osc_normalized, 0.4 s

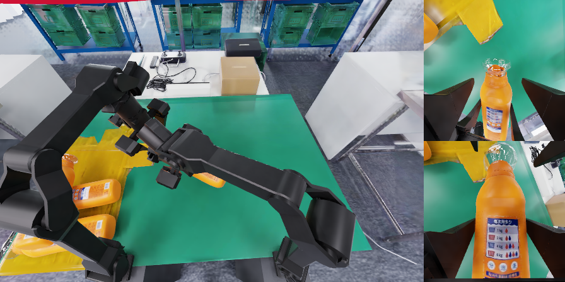R 297 73 168, 54 18 -82, 79 -44 43, 79. L 345 156 205, 14 -14 -98, 84 -50 19, 86. Camera 5 -26 641, 59 -1 -80, -2 -100 0

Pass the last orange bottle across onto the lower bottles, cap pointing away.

[0.001, 0.000, -0.002, 0.000, 0.000, 0.000, 0.11, 0.018, -0.017, -0.143, 0.013, -0.005, 0.009, -0.98]
